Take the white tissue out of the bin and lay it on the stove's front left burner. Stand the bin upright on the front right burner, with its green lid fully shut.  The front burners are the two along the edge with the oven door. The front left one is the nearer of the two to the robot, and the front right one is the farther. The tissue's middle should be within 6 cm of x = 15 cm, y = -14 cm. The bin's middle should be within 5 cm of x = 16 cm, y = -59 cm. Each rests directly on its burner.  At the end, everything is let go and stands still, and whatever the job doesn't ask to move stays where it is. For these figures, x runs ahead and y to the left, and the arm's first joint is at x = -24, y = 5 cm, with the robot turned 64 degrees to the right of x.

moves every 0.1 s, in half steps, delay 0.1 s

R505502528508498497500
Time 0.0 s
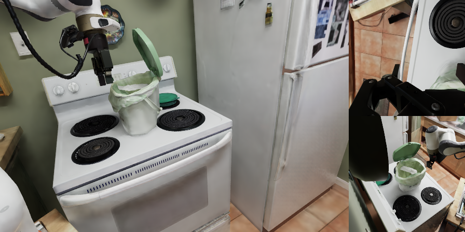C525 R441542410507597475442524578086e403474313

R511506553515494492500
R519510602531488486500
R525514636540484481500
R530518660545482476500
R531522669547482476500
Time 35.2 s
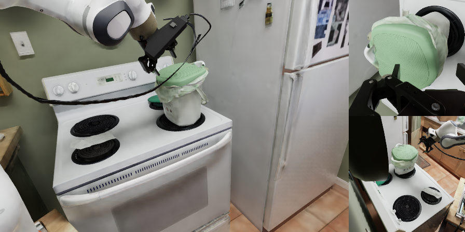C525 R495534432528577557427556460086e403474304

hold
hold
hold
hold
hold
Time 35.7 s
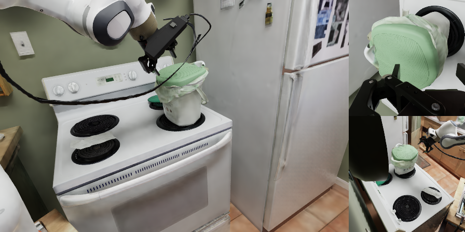C525 R495534432528577557427556460086e403474304

hold
hold
hold
hold
hold
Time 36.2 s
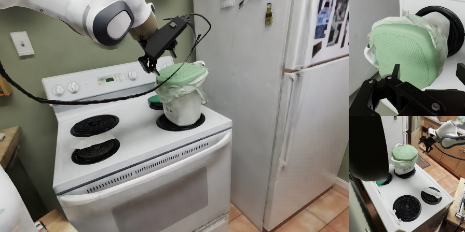C525 R495534432528577557427556460086e403474304

done
